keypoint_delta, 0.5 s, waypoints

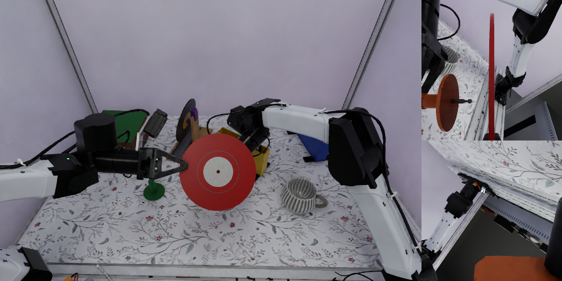R -2 494 430, -74 38 -56, 66 58 -47, 20. L -72 388 366, 99 15 1, 11 -68 -72, 3. Camera 654, -1 65 76, 100 2 0

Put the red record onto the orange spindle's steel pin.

R500500500513512491487488509 L500521501500503503501498496
